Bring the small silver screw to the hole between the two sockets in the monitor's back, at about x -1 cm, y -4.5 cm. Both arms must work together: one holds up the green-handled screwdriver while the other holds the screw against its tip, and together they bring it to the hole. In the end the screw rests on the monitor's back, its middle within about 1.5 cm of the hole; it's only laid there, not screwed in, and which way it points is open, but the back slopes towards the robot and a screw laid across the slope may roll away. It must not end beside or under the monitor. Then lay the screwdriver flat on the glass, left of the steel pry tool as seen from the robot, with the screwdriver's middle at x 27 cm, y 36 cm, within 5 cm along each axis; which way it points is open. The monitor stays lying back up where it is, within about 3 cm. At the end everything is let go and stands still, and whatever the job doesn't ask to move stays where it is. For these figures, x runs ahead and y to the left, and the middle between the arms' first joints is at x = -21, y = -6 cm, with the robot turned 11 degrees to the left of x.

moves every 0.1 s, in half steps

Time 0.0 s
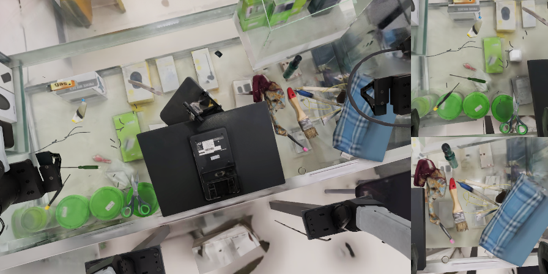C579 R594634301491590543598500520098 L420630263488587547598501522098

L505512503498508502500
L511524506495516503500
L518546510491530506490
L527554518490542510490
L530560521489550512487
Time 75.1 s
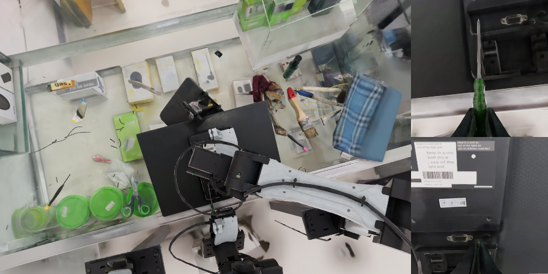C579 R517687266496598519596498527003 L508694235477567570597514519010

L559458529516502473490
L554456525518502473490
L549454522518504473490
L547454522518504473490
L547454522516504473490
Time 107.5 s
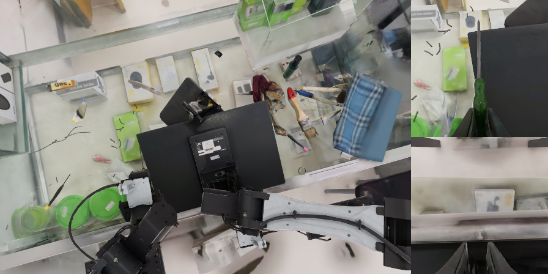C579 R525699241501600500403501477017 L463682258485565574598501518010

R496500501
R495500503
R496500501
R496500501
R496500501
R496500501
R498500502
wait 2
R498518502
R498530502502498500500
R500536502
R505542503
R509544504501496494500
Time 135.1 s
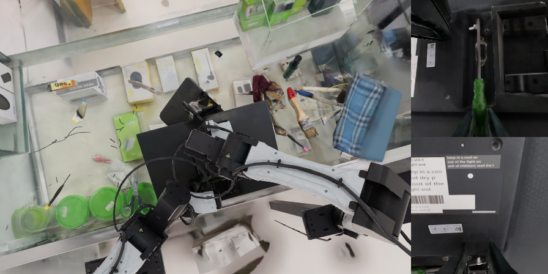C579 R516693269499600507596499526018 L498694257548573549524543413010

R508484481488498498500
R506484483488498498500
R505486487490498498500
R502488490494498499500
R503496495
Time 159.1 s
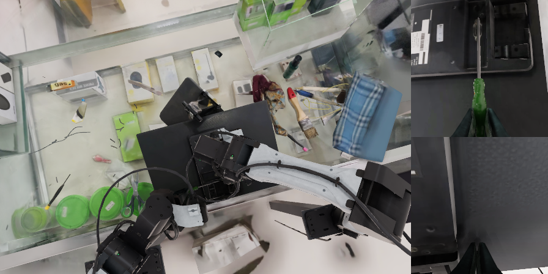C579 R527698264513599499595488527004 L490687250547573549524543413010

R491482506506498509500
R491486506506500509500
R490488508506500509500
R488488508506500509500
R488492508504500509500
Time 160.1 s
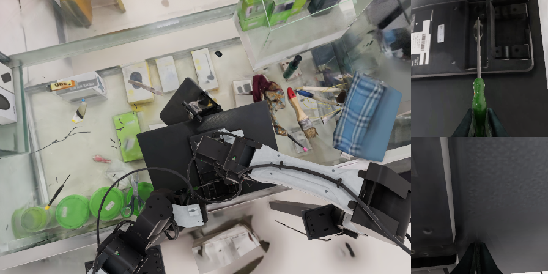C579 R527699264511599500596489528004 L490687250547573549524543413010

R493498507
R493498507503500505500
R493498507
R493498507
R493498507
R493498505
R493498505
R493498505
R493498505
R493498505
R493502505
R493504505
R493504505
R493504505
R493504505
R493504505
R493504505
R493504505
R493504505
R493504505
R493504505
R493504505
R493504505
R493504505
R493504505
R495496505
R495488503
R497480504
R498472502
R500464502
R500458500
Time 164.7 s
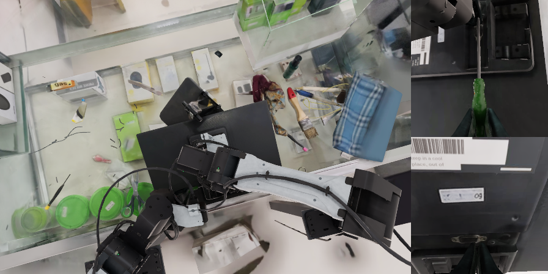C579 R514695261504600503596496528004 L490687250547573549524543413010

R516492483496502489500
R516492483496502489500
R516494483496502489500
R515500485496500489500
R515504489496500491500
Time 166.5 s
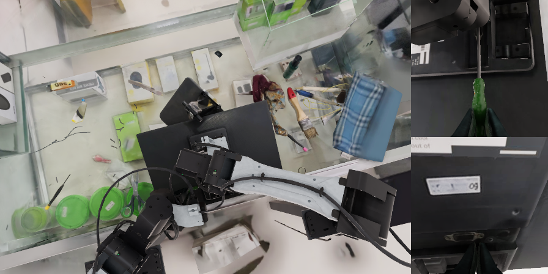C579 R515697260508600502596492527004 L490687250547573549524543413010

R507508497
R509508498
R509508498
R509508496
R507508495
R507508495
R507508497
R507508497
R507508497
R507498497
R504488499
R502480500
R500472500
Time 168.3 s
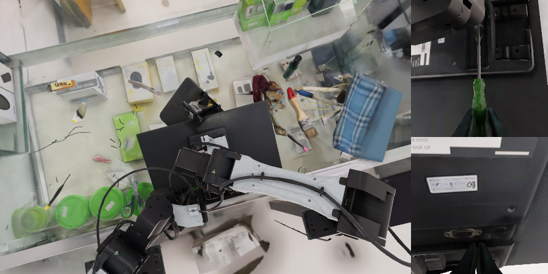C579 R516696260509600502596491527004 L490687250547573549524543413010

R492480527
R494480519
R496480509
R495480503
R495482503
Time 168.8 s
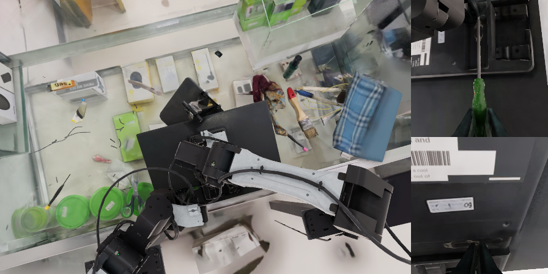C579 R515696263509600501596491527004 L490687250547573549524543413010

R495484503
R495488503
R495492503
R498498502
R498500502
R498504502
R498506502
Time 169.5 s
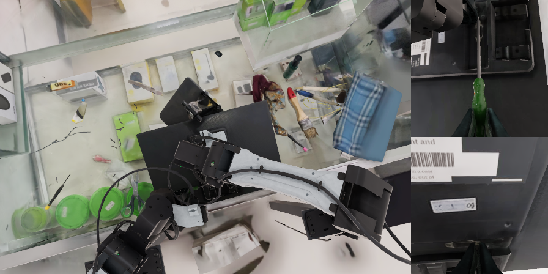C579 R515696263509600501596491527004 L490687250547573549524543413010

R498508502
R500510502
R500510502
R500508502
R502506502
R502506500
R502508500
R502506500
R502506500
R504506501
R504506499
R504506499
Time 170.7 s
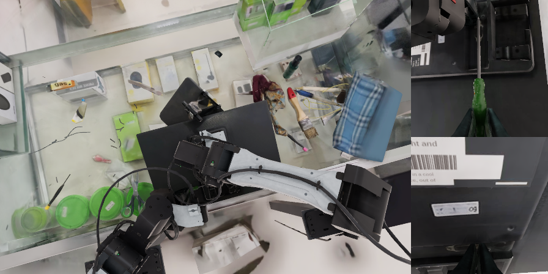C579 R515696263508600501596492528004 L490687250547573549524543413010

R504506499
R504506501
R504506501
R504506499
R504498501
R504488501
R502480500
R498472502
R500472502
R498474502
R505478503
R513480505
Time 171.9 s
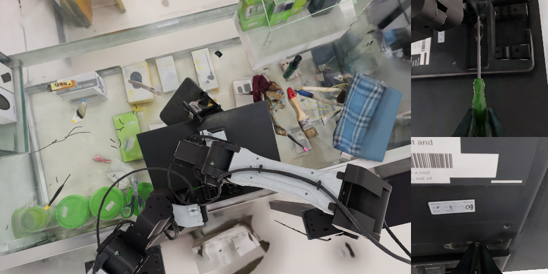C579 R515696263510600501596491528004 L490687250547573549524543413010

R524482505
R528482504
R530480504
R527482506
R527482508
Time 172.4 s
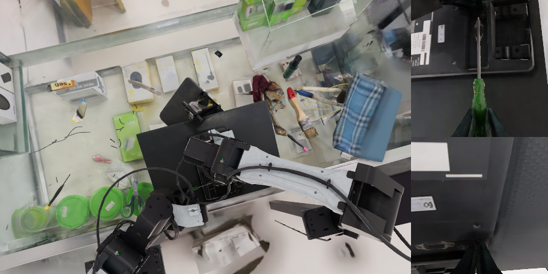C579 R521697263510599499596490528004 L490687250547573549524543413010

R527482508
R519482508
R509482506
R503482507
R501482504
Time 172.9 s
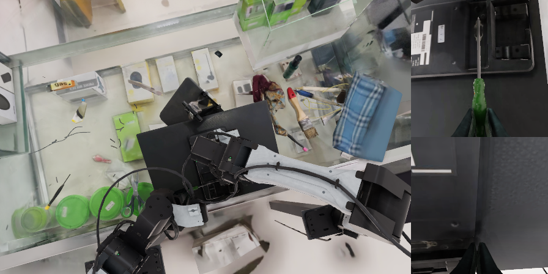C579 R524697264510600499596491528004 L490687250547573549524543413010

R501482506
R501484506
R501488506
R499492504
R499498504
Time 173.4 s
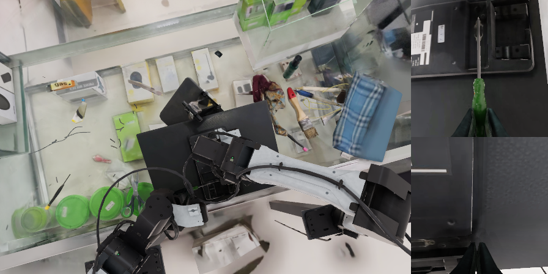C579 R525696264509600500596491528004 L490687250547573549524543413010

R497502504
R495504503
R495504503
R495506503
R495508503
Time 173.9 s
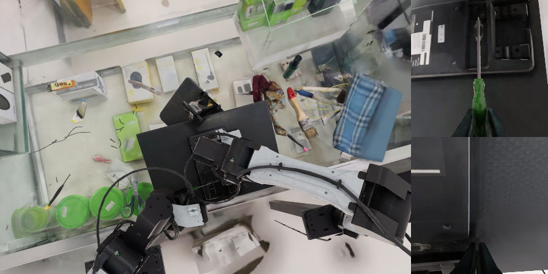C579 R525698264509600500596491528004 L490687250547573549524543413010

R493508503
R493504503
R491502502
R491500502
R491500502
R491500504
R491500502
R493500503
R493500503
R496500501
R496500501
R496500501
R496500501
R496500501
R496500501
R496500501
R496500501
R496500501
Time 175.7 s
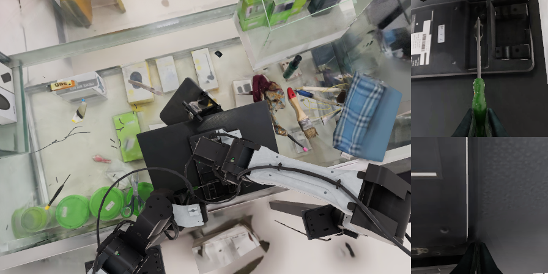C579 R525698264510600501596491528004 L490687250547573549524543413010

hold
R496504501
R496506501
R496506501
R496506499
R496506499
R496506499
R496504499
R496504499
R496504499
R496504499
R496504497
R496504497
R496504499
R498504500
R498504502
R498504500
R500500500
R500496500
R498496500
R496494499
R494494499
R492494500
R492494500
R490494500
R486494499
R484494499
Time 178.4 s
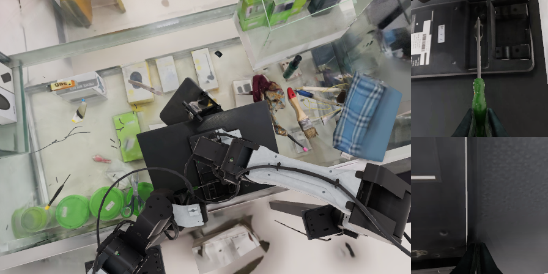C579 R525698264510599501596490528004 L490687250547573549524543413010

R484494499
R484494499
R486494499
R486494499
R484494499
R486494499
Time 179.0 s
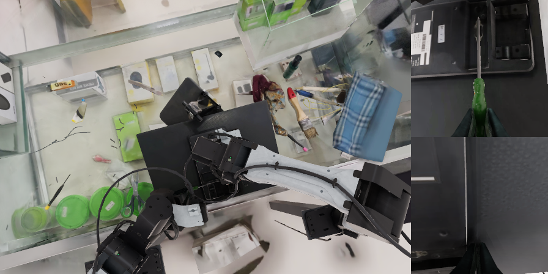C579 R525698264512599501596488527004 L490687250547573549524543413010

R486494499
R486496499
R486496499
R486496499
R486496499
R488496500
R490496500
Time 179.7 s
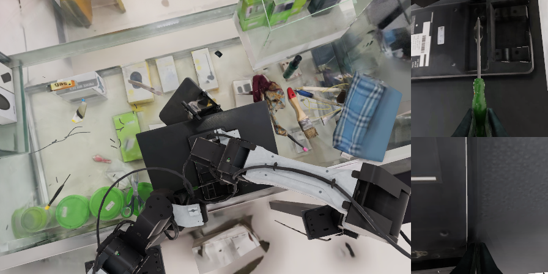C579 R525698264512599501596488527004 L490687250547573549524543413010

R492496500
R492496500
R494496501
R494496501
hold
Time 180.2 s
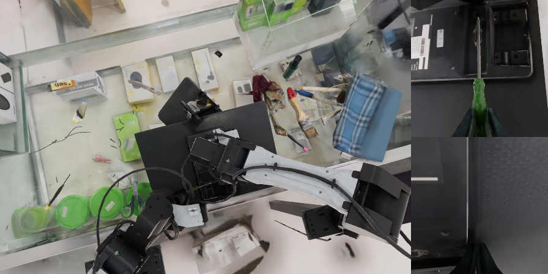C579 R523698264510599502596490527004 L490687250547573549524543413010

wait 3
R502498502501500504500
R503496505504500511500
R503494507505500517500
R504492509506500522500
R506492511506500520500
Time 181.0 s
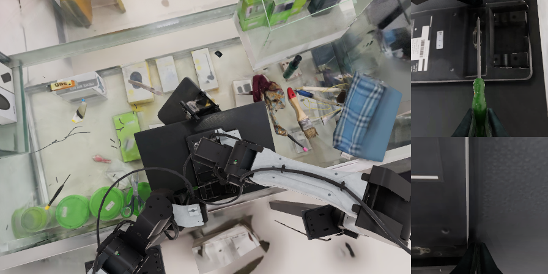C579 R523698265502600503596497527004 L490687250547573549524543413010

R506492511507500518500
R508496512506500511500
R508498510505500507500
R510500510
R511502508
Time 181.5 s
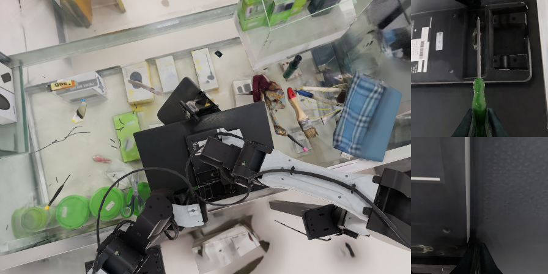C579 R522698265496600504596503527004 L490687250547573549524543413010

R513504509
R513506507
R513508507
R513510505
R513508505
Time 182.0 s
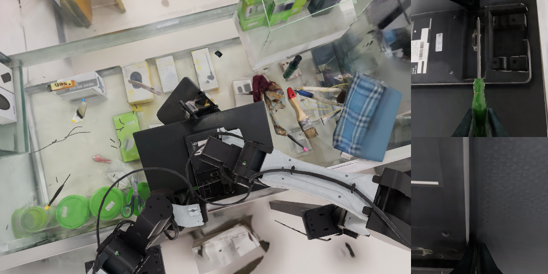C579 R521698265494600505596504527004 L490687250547573549524543413010

R515508505
R516506503
R516506503
R516506503
R516506503
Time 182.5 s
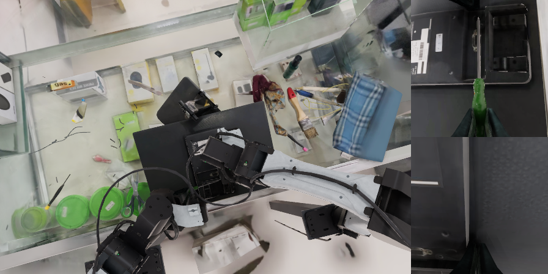C579 R521698266493600505596505527004 L490687250547573549524543413010

R516506503
R514506503499500494500
R514506501499500494500
R514506501499500494500
R512506500499500494500
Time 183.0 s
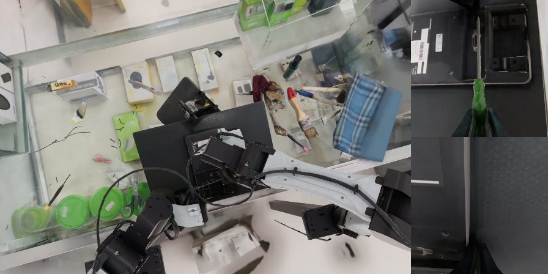C579 R521698266492600506596506528004 L490687250547573549524543413010

R513506498499500494500
R511506498499500494500
R511506498499500494500
R511506498499502494500
R511506498499502494500
R511506498
R511506498
R511504498
R511504498
R511504498
R511504498
R510502500
R510500502
R508500502499500496509
R507500504499500496509
R505500503499500496507
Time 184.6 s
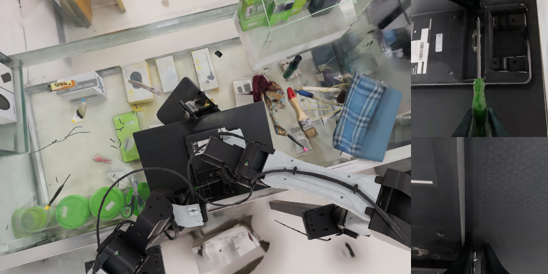C579 R522698266494600506596504528010 L490687250547573549524543413010

hold
hold
hold
hold
hold
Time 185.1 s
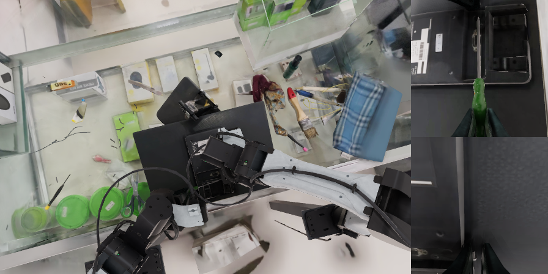C579 R522698266495600505596504528011 L490687250547573549524543413010

hold
hold
hold
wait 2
R502498500 L485498503495496495490
R500494500 L471496504488490489490
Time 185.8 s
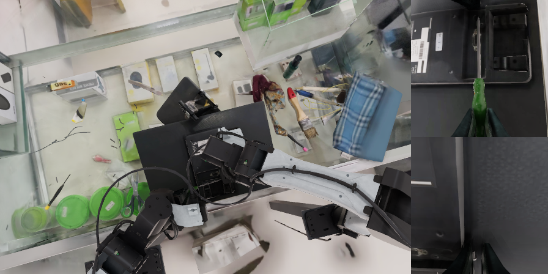C579 R522698266495600505596504528011 L489687251547573550526542413010

R500492500 L450492506479482481490
R500490502 L440488504472480476490
R498488502 L436484501467480473490
R498486502 L441482498465482470490
R498484502 L448484495466486468490
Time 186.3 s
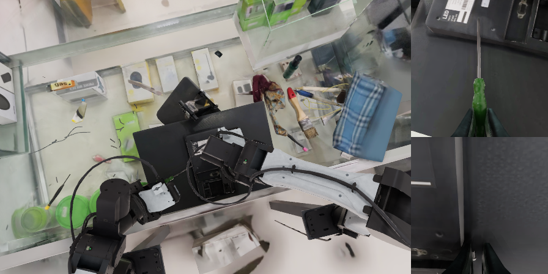C579 R522698266495600504596504528011 L473684255545574549551524417010

R498482502 L450488494464488466490
R498480502 L457490501470484467490
R496478501 L461490510475480470490
R494472501 L469492522486474479490
R494466501503500505500 L466490536493466484490
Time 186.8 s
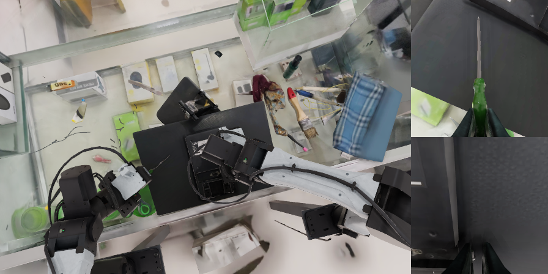C579 R523698266497600504596502527012 L461683259547576546568502427010

R491454502505500507500 L466492548498458489490
R493442503505500507500 L459494563500452492490
R493430503505498507500 L452494574503446496490
R493422503504498509500 L447496579502442498490
R496418501504498509500 L444494583504440499490
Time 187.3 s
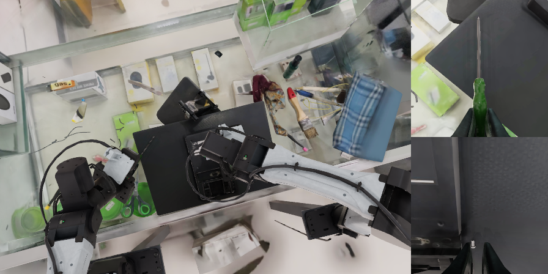C579 R523693267498600503596501527012 L454685269534576556586498450010

R500416500504498509500 L444490584506440499490
R498430498504498509500 L444490584506440499490
R499446496504498509500 L444490583508440502490
R499458496505500507500 L444490583508440502490
R496462497504500509500 L442490582508440502490
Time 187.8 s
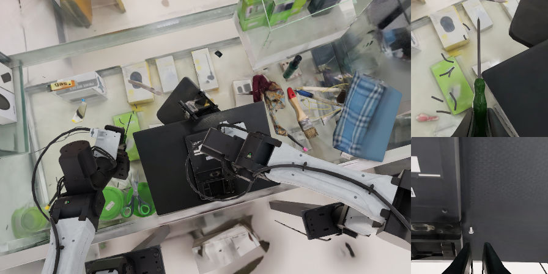C579 R524688267499600503596500527012 L445686282512577563598499482010

R492462498506500509500 L442490582508440502490
R490462498506500511500 L443492580508440502490
R490466498506500511500 L442498582508446502490
R494476501505500507500 L442504586508452502490
R496492499 L448504575508462502490
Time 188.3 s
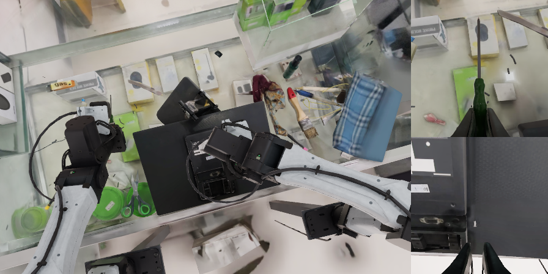C579 R523683267494600505596505527012 L436688296492576564599500512010

L450508575508470502490
R498504498 L450512575506476501490
R498504498 L446516583505478503490
R498504498 L455512560505482503490
R500504498 L455514558505482503490
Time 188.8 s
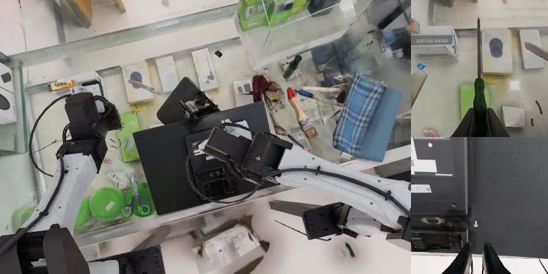C579 R523683267494600506596504527012 L430692310485576563597500524010

R500504500 L454518564504480503490
R500504500 L445524579504478503490
R500504500 L454520554504482503490
R500504500 L459524541502484502490
R500504500 L464526536502486502490
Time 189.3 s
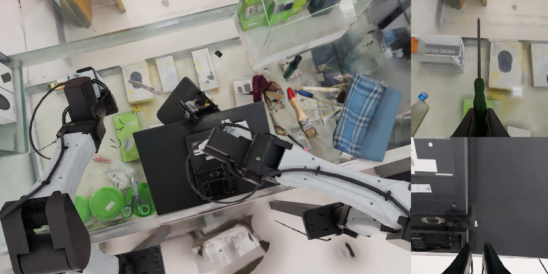C579 R523683267494600506596504527012 L424695320479575562595500532010

L465528542502488502490
L470536527502490502490
L477536512502492502490
L482532507502492502490
L482530507502494502490
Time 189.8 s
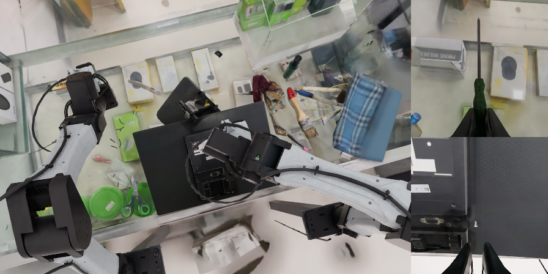C579 R523683267494600506596504527012 L422700325478575562594499534010

L483528503502494502490
L486528499
L486528499
L485534495
L486542491496494501490
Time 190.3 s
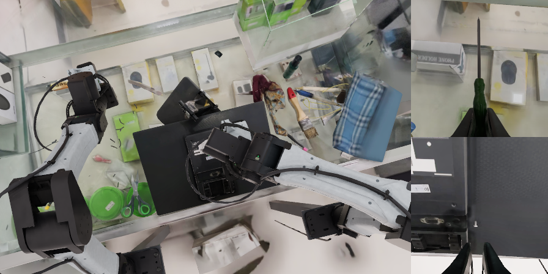C579 R523683267494600506596504527012 L422702326477574564594499534010

L486538489496494501490
L486532489496494501490
L486526489498496502490
L486524489497496504490
L488524489495496503490
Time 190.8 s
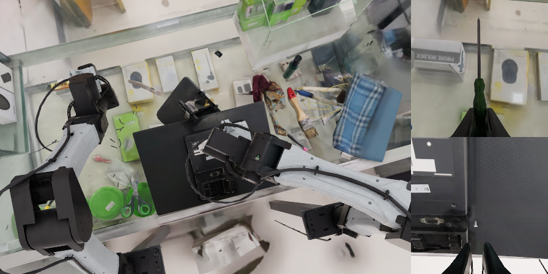C579 R523683267494600506596504527012 L422703326477574564594499535010

L488524489495496503490
L490522490
L491516492
L495506497
hold
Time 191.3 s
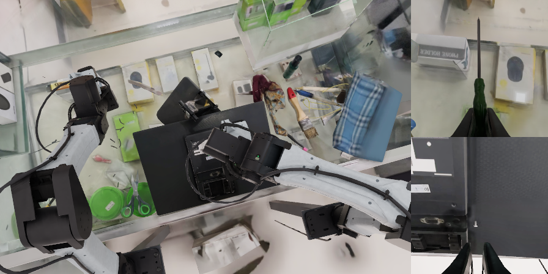C579 R523683267494600506596504527012 L420706325475574562593500536010

hold
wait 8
L500502498500500500516
L500502498500500500516
L500502498500500500514
hold
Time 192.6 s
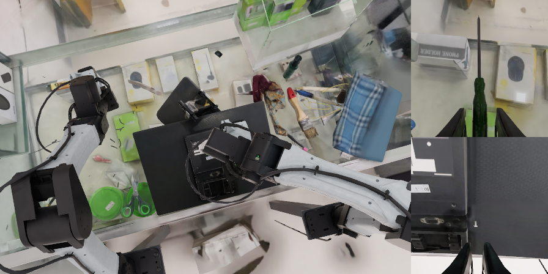C579 R523683267494600506596504527012 L420706325475574562593501536025

hold
hold
hold
hold
hold
